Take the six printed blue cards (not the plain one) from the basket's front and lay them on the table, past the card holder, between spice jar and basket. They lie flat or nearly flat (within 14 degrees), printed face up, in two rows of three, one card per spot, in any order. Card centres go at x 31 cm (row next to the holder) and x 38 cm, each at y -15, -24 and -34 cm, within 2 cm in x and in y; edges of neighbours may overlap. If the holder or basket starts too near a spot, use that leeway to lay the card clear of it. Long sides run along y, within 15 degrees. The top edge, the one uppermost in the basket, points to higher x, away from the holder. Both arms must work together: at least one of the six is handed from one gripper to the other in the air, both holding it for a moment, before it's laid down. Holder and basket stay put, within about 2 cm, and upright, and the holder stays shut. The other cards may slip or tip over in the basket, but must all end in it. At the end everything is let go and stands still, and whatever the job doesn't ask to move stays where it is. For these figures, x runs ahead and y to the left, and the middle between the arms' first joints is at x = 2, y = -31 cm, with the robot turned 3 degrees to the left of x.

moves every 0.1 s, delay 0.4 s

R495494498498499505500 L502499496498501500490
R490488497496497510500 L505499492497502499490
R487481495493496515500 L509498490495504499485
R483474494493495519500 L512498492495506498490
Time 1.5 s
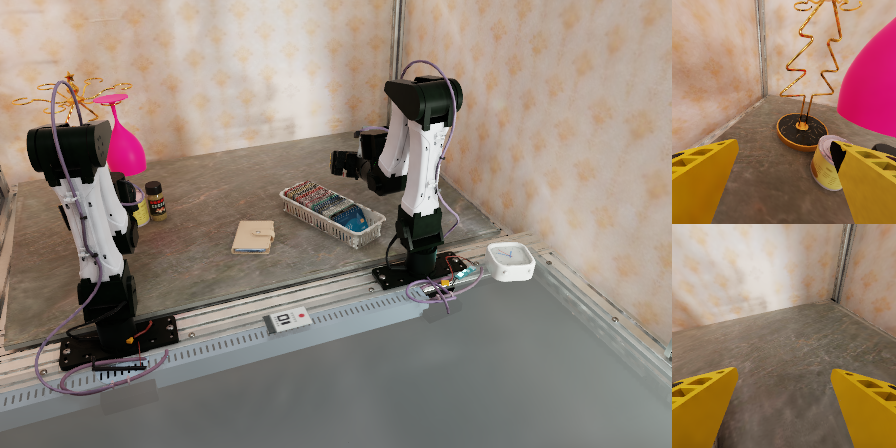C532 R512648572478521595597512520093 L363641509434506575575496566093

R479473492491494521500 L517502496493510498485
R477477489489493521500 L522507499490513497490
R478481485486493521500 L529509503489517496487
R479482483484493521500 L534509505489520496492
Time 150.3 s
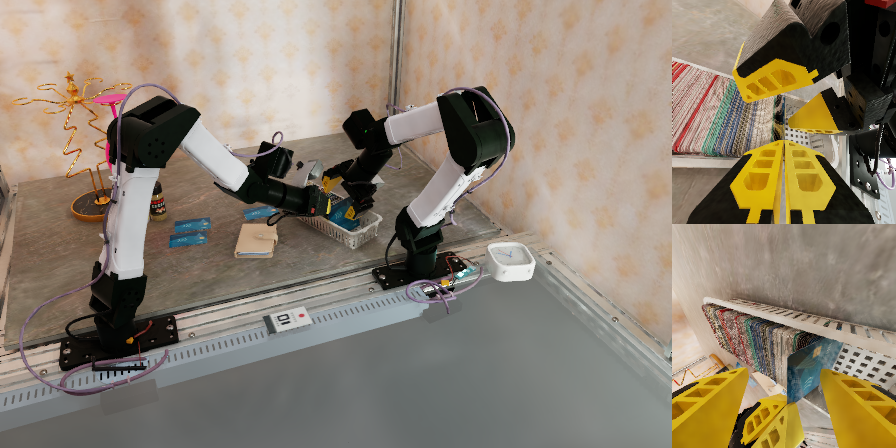C532 R501657530455585527563552442072 L495655523574549546566462435000

R501501495
R500496498501500501519
R498490502504500503519 L500500499
R498485502506500504510
R498481502508500505500
R498481502507500505500 L497491502
R499484502506500504500 L495482505
R499492501503500502500 L494473507
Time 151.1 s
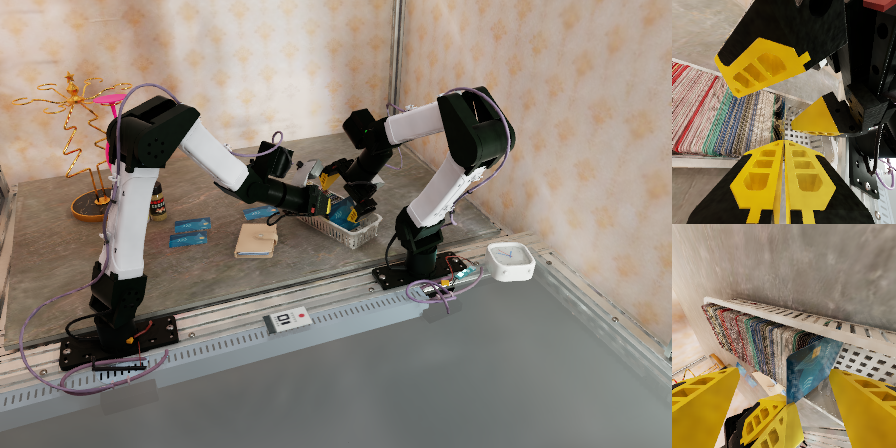C532 R501656530454585528563553442090 L495655523574549546566462435000

R499497500 L494467509
R500498500 L493468510501501499500
R499497500 L492473507
R500489500 L495486503
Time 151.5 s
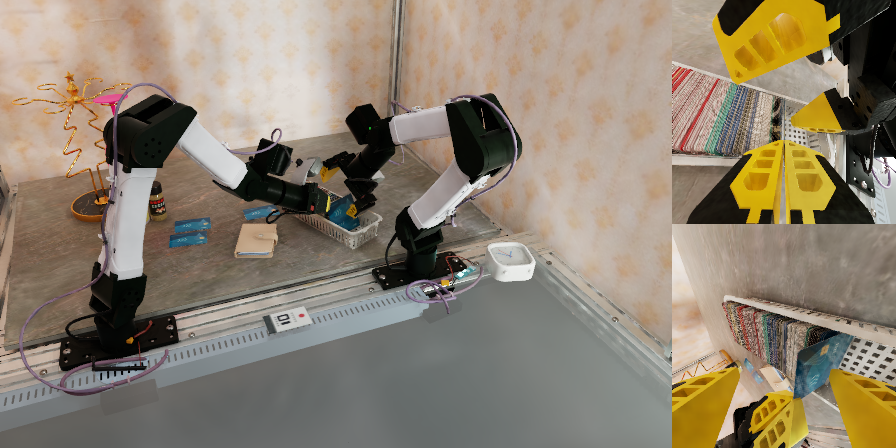C532 R501652531451581532561558446090 L495652522574549546566462435000

R500481500 L497496501497502501500
R500475501503498500494 L493502494497502501500
R502475500503495498494 L487505488497502502500
R505481498505491495485 L480503481498502501500
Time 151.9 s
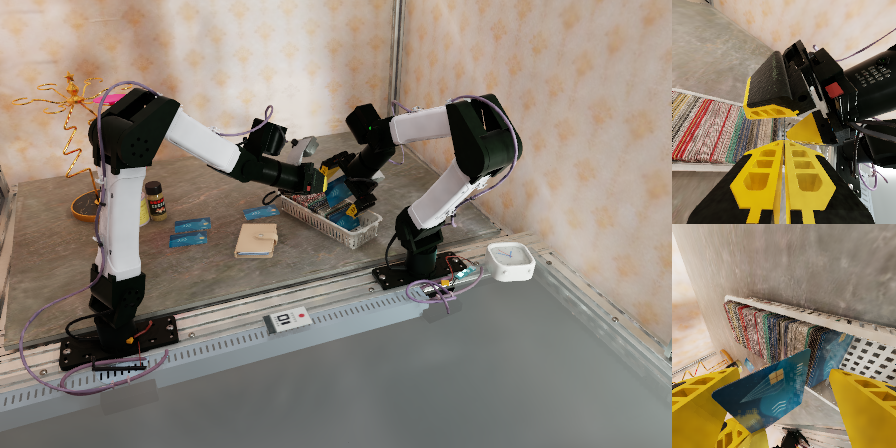C532 R501652531451581533560558446090 L493641525574546548566463434000

R507485497508486493488 L474506476497502501500
R508489496509483491481 L468507474499505502500
R508488497510482491487 L464506474501509503500
R506491497508485493493 L471506480501509504500
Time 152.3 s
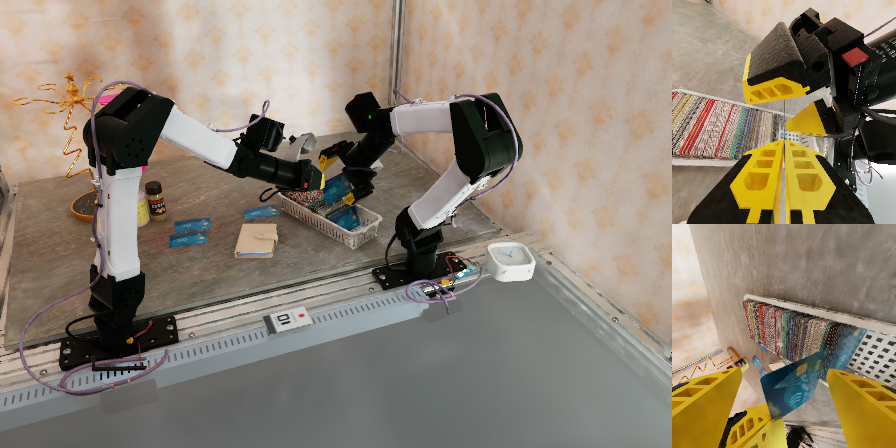C532 R499645533450579535561561449082 L491640524574547548565463434000

R504495496515474489495 L470506482503512505500
R504500495522463484495 L468508481504515506500
R503500496521465485500 L471513482502514506500
R503499497526459483500 L468509486503516506500
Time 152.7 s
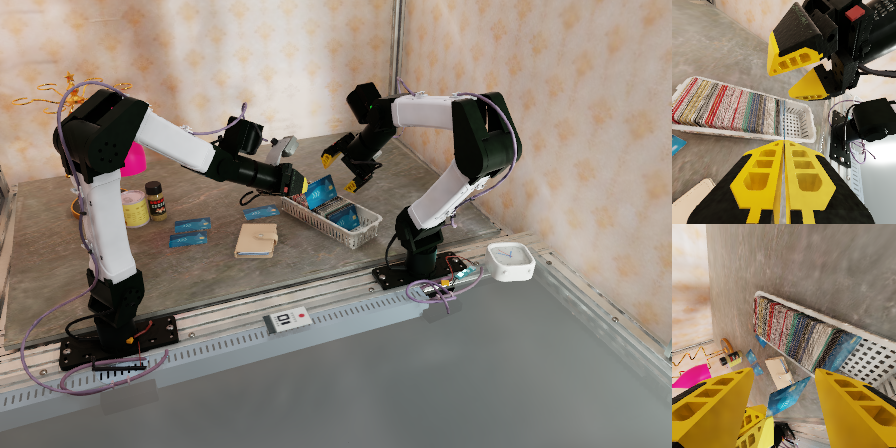C532 R500640533451580535571560463061 L481638517575547546564465432000

R502499497530452480500 L467507488504519507500
R502498497525461484500 L473508489502516506500
R501498498528457482492 L475505494503517506500
R501498498531452480492 L477500498505519505500
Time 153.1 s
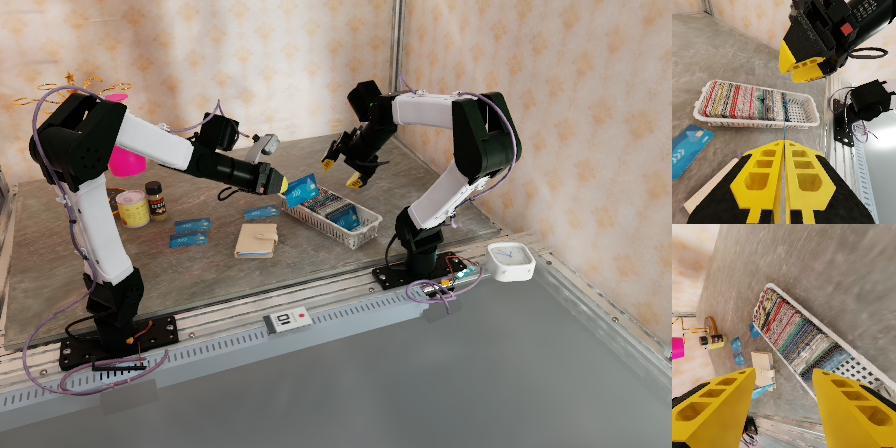C532 R501640533451580535584554496057 L471636515577547543559473424000

R501498498536444477492 L475500504505520505500
R501498498539440475495 L473509506504520506500
R489490496529448484500 L481517502500520506500
R478483494518458493500 L485519498498519506500
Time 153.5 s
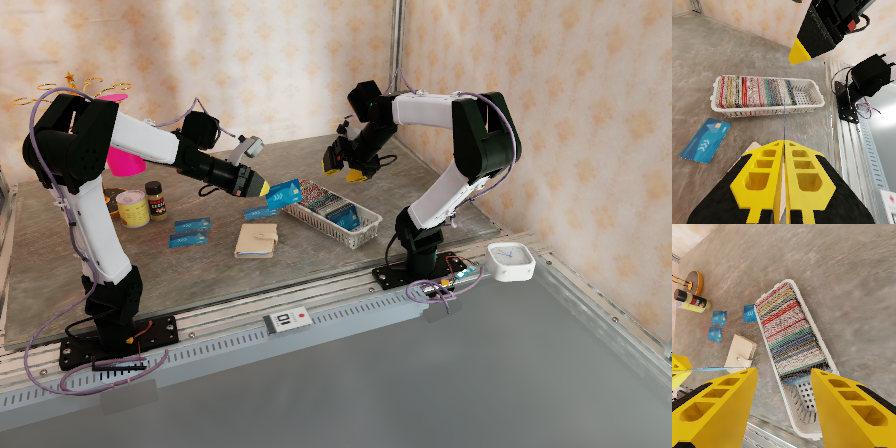C532 R500640532450579535584535542051 L461636515578550537551482416000

R469479492508465500500 L490515497496515503500
R465481486501468503500 L492512499495511501500
R468486483497470504500 L495514496493506500500
R471488482495471504500 L498516494492504499500
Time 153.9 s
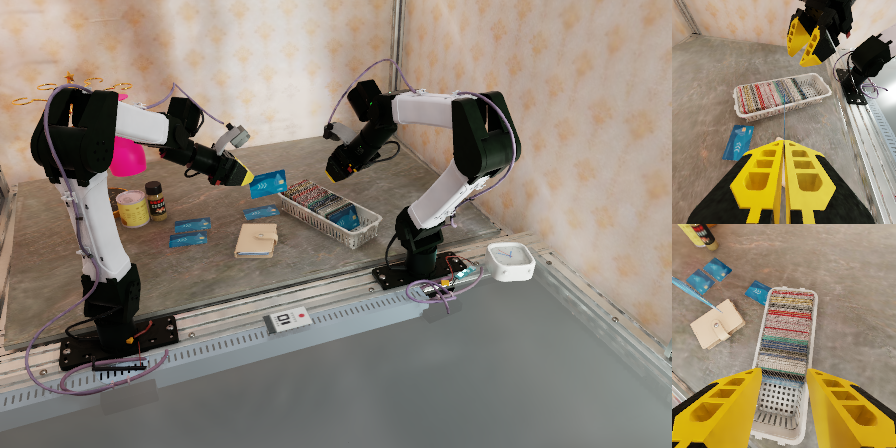C532 R499639532448579534555501583045 L453633521579552531539496408001

R474490483495472505500 L500515493491503498500
R475490482495472505500 L501514494491502498500
R477492482495472506500 L501514494491502498500
R478493481494472506500 L501514494491501498500
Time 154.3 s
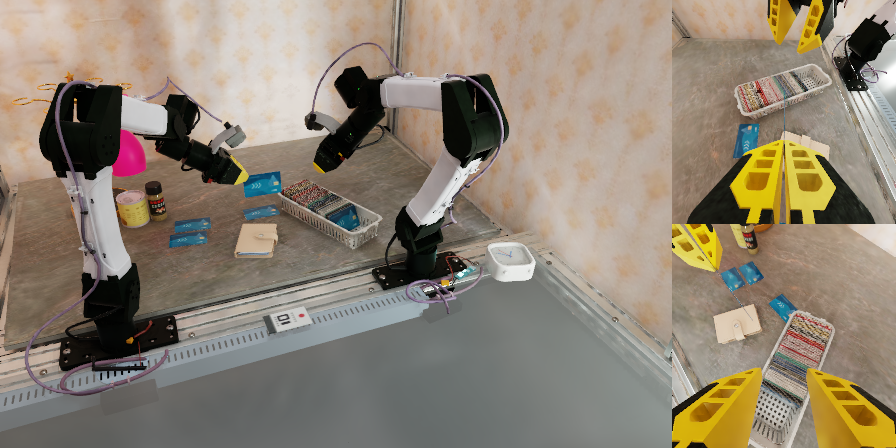C532 R490633532439577520529498596045 L450634522579554527531501405001

R481495481494473506500 L501514494490501498500
R482497480493473506500 L501514495490501498500
R485499480493473506500 L501514495490501498500
R486500480493473506500 L501514495490501498500
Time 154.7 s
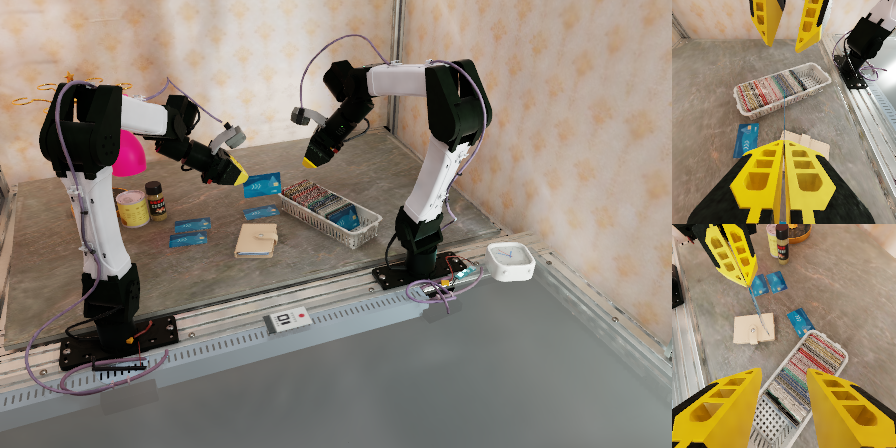C532 R482630531434575503506501600045 L450634522579555526531502405001

R483506480494480505500 L501514495490501498500
R481510478495488504500 L501514495490501498500
R481511479495493503500 L501511495492501498500
R483513484496497502500 L500504497495501498500
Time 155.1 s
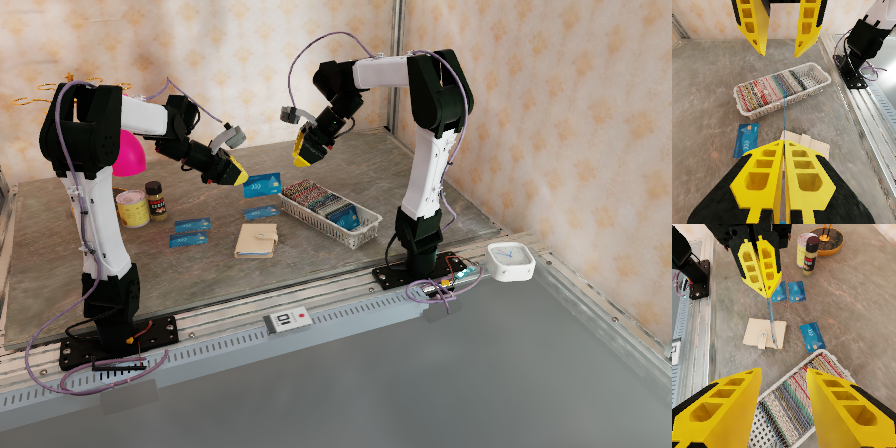C532 R476630530432572486483504599045 L450634522579555526530502405001

R486516489495499502500
R489518491495500501500 L500498500
R491517492495501500500
R494514493495501500500
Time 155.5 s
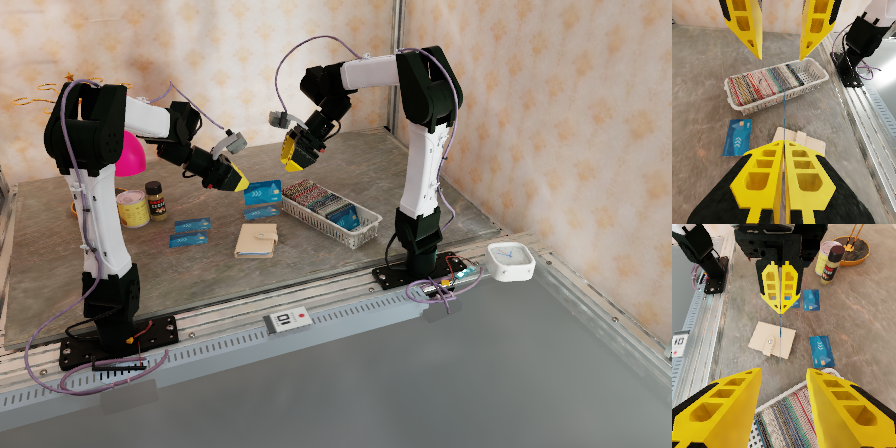C532 R471631526433570476470504595045 L450638521580556522530495405001

R495513493495500500500
R495515493496500499500
R495517492496500499500
R499516492495500498500
